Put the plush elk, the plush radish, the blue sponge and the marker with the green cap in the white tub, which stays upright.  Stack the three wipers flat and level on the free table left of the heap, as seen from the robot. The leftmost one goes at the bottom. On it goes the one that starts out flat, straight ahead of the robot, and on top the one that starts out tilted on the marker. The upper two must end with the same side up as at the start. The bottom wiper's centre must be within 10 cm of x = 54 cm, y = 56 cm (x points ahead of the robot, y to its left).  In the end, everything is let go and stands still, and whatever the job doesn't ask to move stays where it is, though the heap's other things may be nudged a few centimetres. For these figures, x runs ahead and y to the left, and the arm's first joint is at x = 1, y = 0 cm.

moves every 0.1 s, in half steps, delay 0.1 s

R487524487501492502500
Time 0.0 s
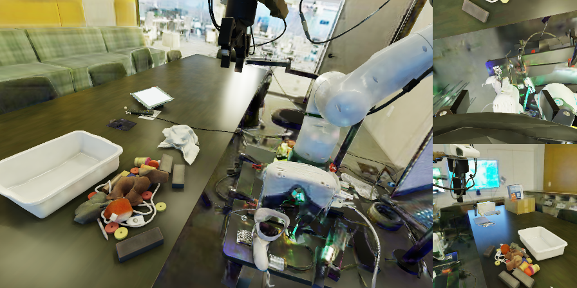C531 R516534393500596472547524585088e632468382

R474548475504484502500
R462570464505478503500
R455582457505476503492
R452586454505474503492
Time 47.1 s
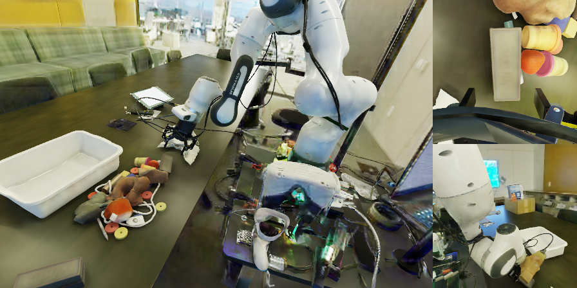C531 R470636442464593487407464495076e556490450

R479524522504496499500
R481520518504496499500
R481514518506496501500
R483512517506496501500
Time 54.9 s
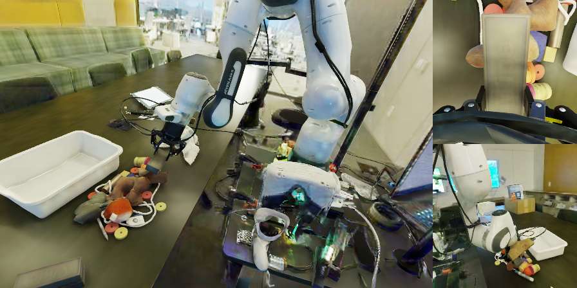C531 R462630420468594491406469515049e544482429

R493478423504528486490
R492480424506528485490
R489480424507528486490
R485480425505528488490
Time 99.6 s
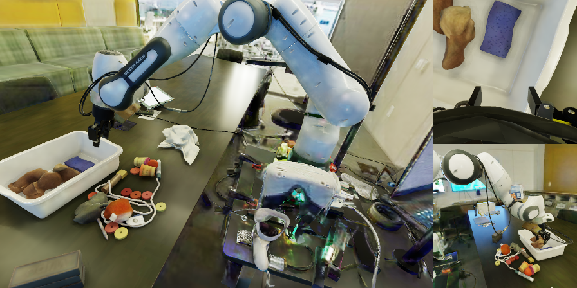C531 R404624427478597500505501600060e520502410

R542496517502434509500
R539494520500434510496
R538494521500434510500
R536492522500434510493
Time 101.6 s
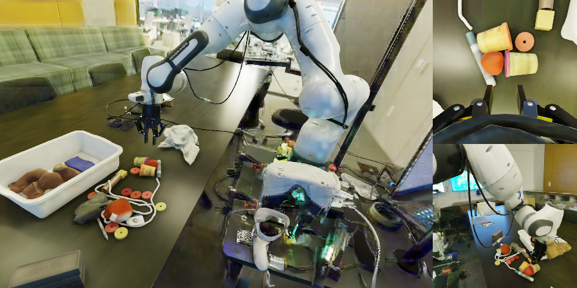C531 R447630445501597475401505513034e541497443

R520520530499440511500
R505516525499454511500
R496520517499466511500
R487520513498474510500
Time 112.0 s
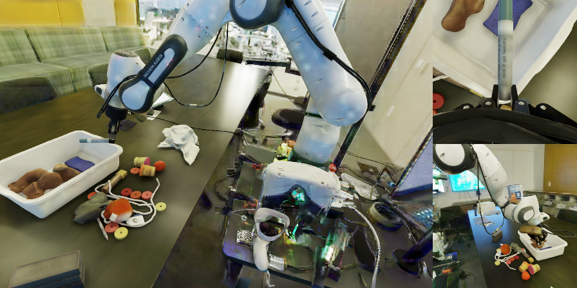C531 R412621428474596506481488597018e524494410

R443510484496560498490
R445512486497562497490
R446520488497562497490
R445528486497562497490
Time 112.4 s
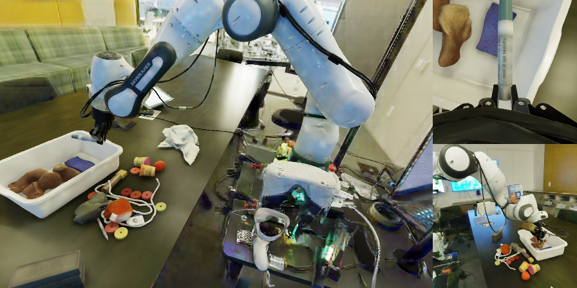C531 R404621424474596514510488599018e519500401

R451556488497556497490
R457580491497550497490
R465594495496544495490
R477600503496530495490
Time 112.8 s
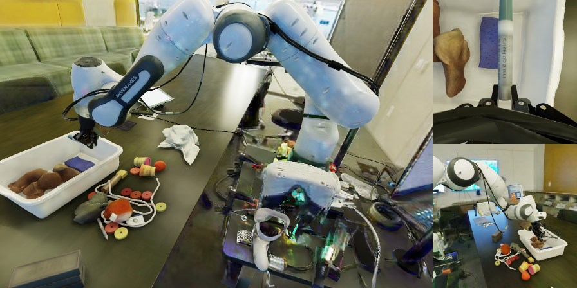C531 R397626421477595521535488593018e515510394

R488594507496520495490
R496580511495512494490
R500556513495510494490
R502544512495508494490
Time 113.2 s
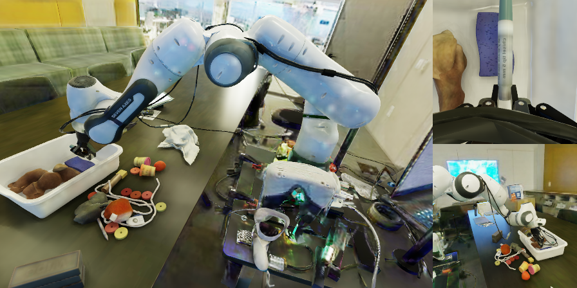C531 R394639420479595524542487590018e511521393

R503536510495508494490
R508536509493506495490
R510536510493506495490
R510534510493506495490
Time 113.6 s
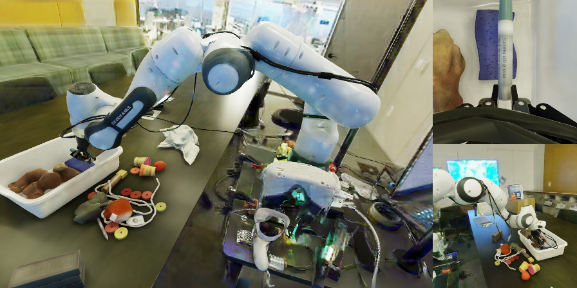C531 R394643420479595524542486590018e510526393

R508532509493508495490
R506532511493508495490
R506532511493506495490
R507528512493506495490
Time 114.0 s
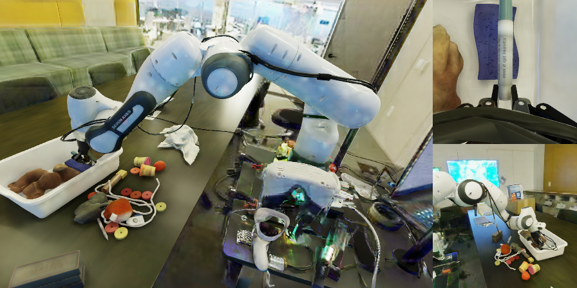C531 R394646420480595524542486590018e510528393

R507522512493506495490
R507516512493508495490
R507512512492508496490
R510510512492508496490
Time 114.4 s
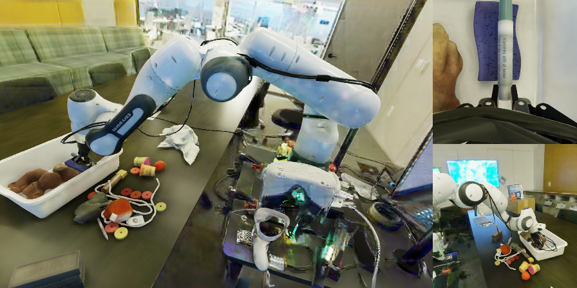C531 R394648420479595524542486590018e510530393

R510512512493506495490
R510510512493504495490
R508508506496502495490
R504504499
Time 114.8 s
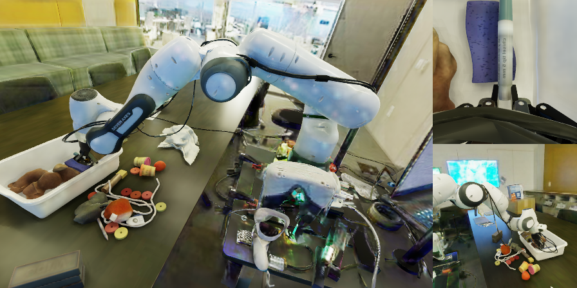C531 R395648422481595523545487588018e510530394

R502502493
R502500490
R502500493
hold
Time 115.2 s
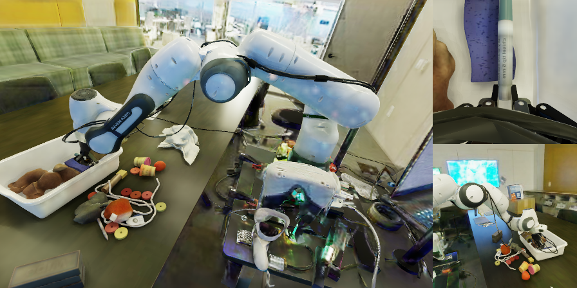C531 R395649422482596522545488589018e510531394

hold
hold
hold
hold
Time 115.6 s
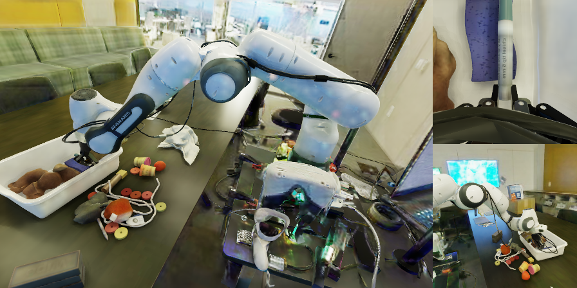C531 R395649422482596522544488589018e510531394

hold
hold
R502498499500500500516
R500498500500500500516
R500498500500500500516
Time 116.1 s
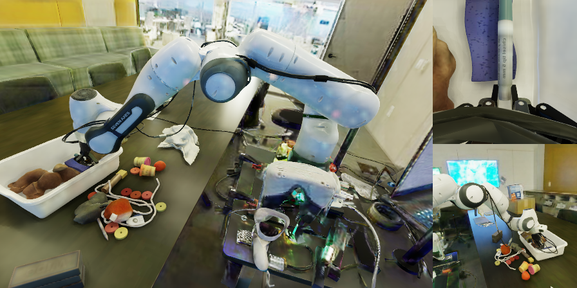C531 R395649422482596522544488589021e510531394

R500498500500500500509
hold
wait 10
R508452494
R513404487
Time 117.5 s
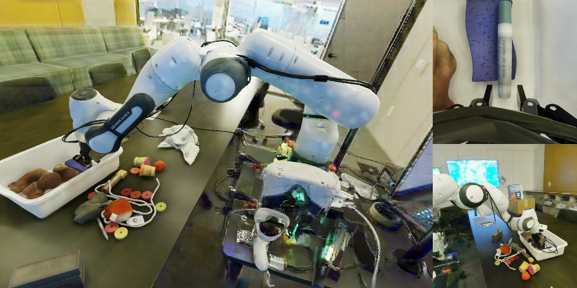C531 R395649422482596522544488589034e510530394

R523366478
R537346470499502496500
R562372452496502493508
R578408441495504491508
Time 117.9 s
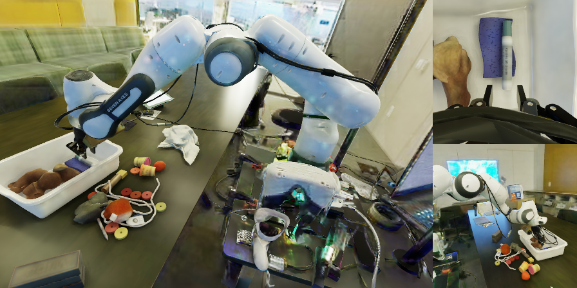C531 R393632419480596521544490589035e512518392

R586442437494504489506
R592478432494506489509
R591498431492510491509
R589508429492512491507
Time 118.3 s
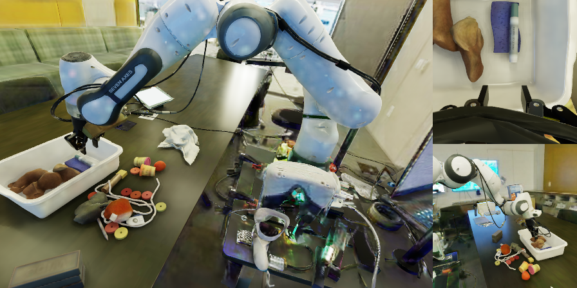C531 R402622409484597518543491590048e517504389

R587510429491512492509
R583510427489512493509
R579508430491514495507
R577508429489514496509
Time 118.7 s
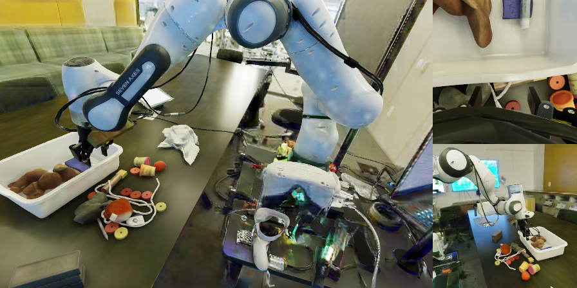C531 R414624398490599514545492589061e520498385

R575506431489514496509
R572506430490514498506
R571508432490514498509
R569508433490514498509
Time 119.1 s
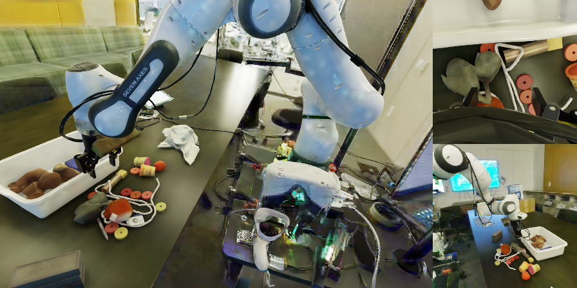C531 R424626386496600509548494588071e524493383

R568510434492512499507
R547504456494512502500
R539506463494512502509
R534508469494512502509
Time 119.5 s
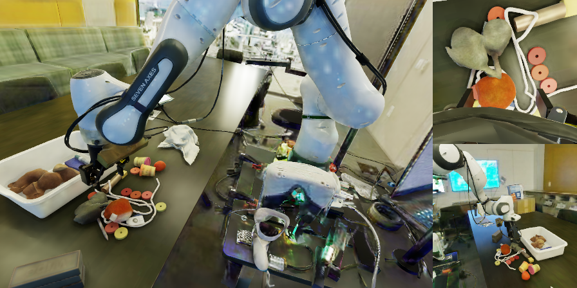C531 R434628376500600504550496587080e526490381

R531510469494512502507
R525508477497512503500
R519512482498510504500
R513514487498510504500
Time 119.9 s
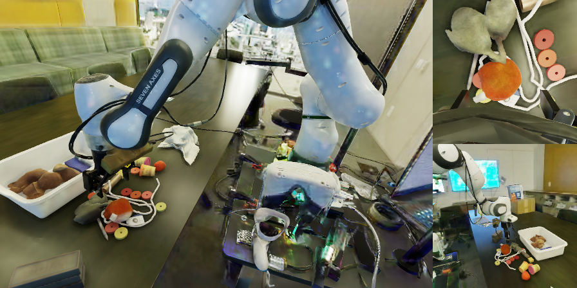C531 R439630371502600502551498586088e527489380

R508516491499510506500
R505516493499510506500
R502516493499510506500
R501518494499510506500
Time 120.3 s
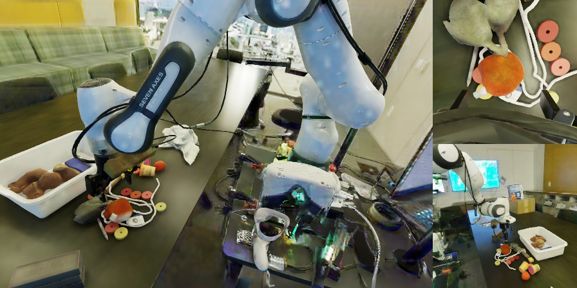C531 R441631369503600501551498586088e527489379

R501520494499510506500
R497518497499510506500
R494516499499508506500
R490512500499508506500
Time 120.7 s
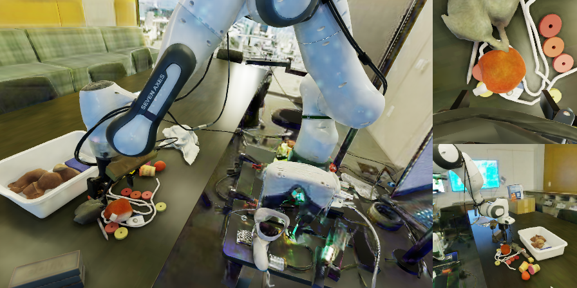C531 R443632368503600500552498586088e527489379

R488512502501508507500
R488512505501508507500
R488512505502508506500
R491510505501508504500
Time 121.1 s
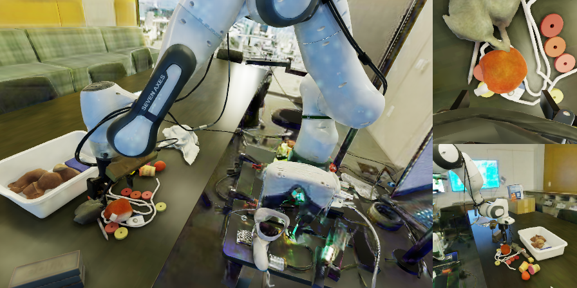C531 R442633367502600500553499585088e527489379

R494508505501506502500
R494504505
R495502504
R494498502
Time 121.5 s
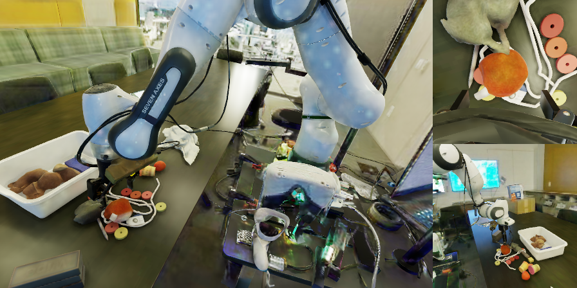C531 R442634368501600500555500583088e527489379

R496498501
R496498498
hold
hold
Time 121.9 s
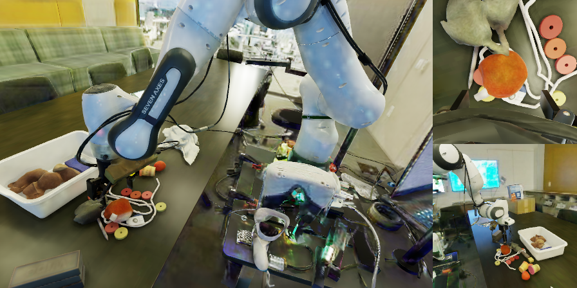C531 R442634368500600500555500583088e527490379

hold
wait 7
R497526500
R493552498
R492550499
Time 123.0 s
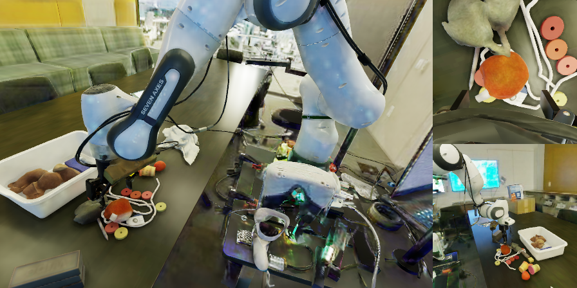C531 R441635368501600500555499583088e526491378

R490560498
R489560496
R487548497
R486546496499498506500
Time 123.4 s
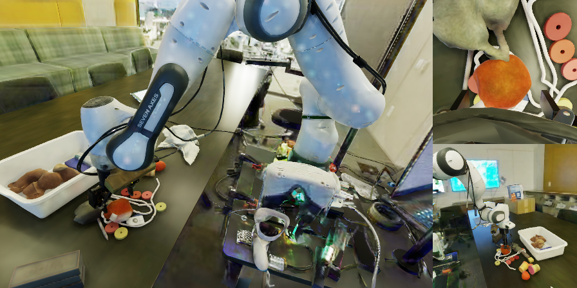C531 R442643368503600501555497583088e523496377

R488540495498498507500
R488534495498498507500
R491530495497498505500
R489526493497500505500
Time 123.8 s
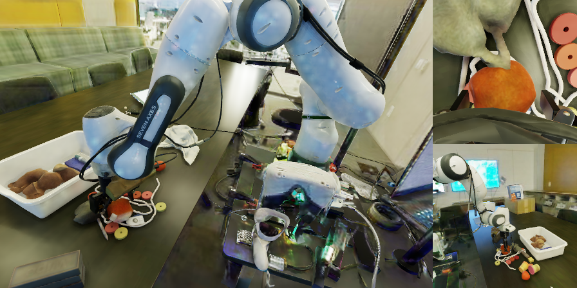C531 R441649368503600502555497583088e521500377

R489518493497500505500
R489516493497498505500
R491514492497498505500
R496508493497498505500
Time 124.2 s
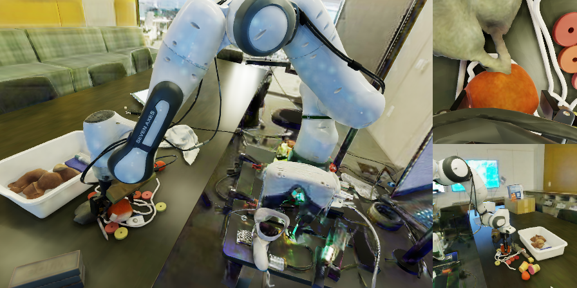C531 R441651368503600502555497583088e520502377

R501502494497498505500
R501498494497498505500
R501498494497498505500
R502498493497498505460
